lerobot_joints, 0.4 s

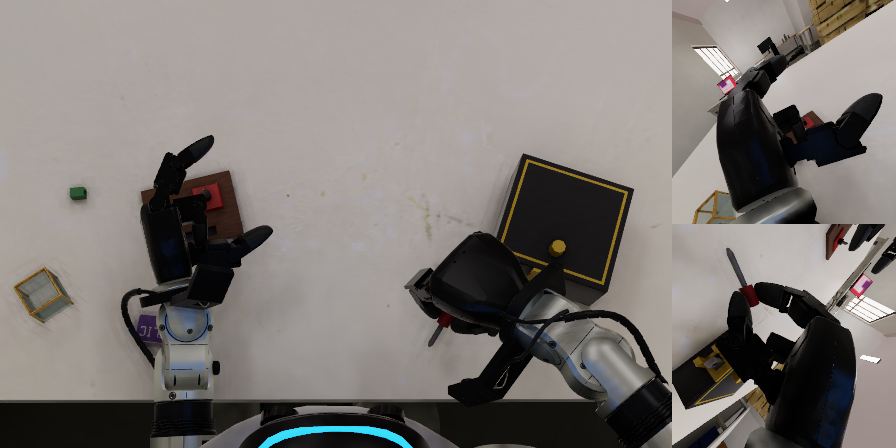R joints 13 -74 15 -36 -28 -10 14, 190 -132 58, 0 5 -100, 53 85 4, 13, tips 6 77 128, 4 97 125, -40 44 61. L joints 11 -2 -1 -8 17 -10 14, 320 94 114, 58 -81 -1, -71 -50 -49, 94, tips -11 -29 130, -12 -142 133, -41 -42 56. Camera 0 -15 874, 34 0 -94, -2 -100 -1
{"right_j1.pos": 13.1, "right_j2.pos": -74.4, "right_j3.pos": 15.1, "right_j4.pos": -35.6, "right_j5.pos": -28.2, "right_j6.pos": -10.5, "right_j7.pos": 14.1, "right_grip.pos": 14, "right_thumb_x.pos": 6.1, "right_thumb_y.pos": 76.8, "right_thumb_z.pos": 127.9, "right_index_x.pos": 4.4, "right_index_y.pos": 97.1, "right_index_z.pos": 125.1, "right_middle_x.pos": -40.2, "right_middle_y.pos": 44.3, "right_middle_z.pos": 60.9, "left_j1.pos": 10.9, "left_j2.pos": -2.0, "left_j3.pos": -1.2, "left_j4.pos": -8.2, "left_j5.pos": 16.5, "left_j6.pos": -10.3, "left_j7.pos": 14.4, "left_grip.pos": 100, "left_thumb_x.pos": -10.9, "left_thumb_y.pos": -29.1, "left_thumb_z.pos": 129.9, "left_index_x.pos": -12.4, "left_index_y.pos": -142.0, "left_index_z.pos": 132.7, "left_middle_x.pos": -40.8, "left_middle_y.pos": -41.9, "left_middle_z.pos": 55.8}

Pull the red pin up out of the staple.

{"right_j1.pos": 5.4, "right_j2.pos": -67.7, "right_j3.pos": 22.7, "right_j4.pos": -30.4, "right_j5.pos": -19.6, "right_j6.pos": -8.9, "right_j7.pos": 22.3, "right_grip.pos": 0, "right_thumb_x.pos": 6.1, "right_thumb_y.pos": 76.7, "right_thumb_z.pos": 128.0, "right_index_x.pos": 4.4, "right_index_y.pos": 97.3, "right_index_z.pos": 125.2, "right_middle_x.pos": -40.2, "right_middle_y.pos": 44.3, "right_middle_z.pos": 60.9, "left_j1.pos": 10.9, "left_j2.pos": -2.0, "left_j3.pos": -1.2, "left_j4.pos": -8.2, "left_j5.pos": 16.5, "left_j6.pos": -10.3, "left_j7.pos": 14.4, "left_grip.pos": 100, "left_thumb_x.pos": -10.9, "left_thumb_y.pos": -29.1, "left_thumb_z.pos": 129.9, "left_index_x.pos": -12.4, "left_index_y.pos": -142.0, "left_index_z.pos": 132.7, "left_middle_x.pos": -40.8, "left_middle_y.pos": -41.9, "left_middle_z.pos": 55.8}
